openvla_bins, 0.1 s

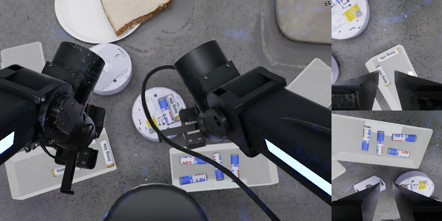R 69 30 659, -6 14 99, -98 20 -9, 22. L -119 54 654, 8 27 96, -16 95 -26, 22. Camera 719, 0 -30 -95

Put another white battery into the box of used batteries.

144 139 124 120 134 137 65 146 120 130 129 136 159 64
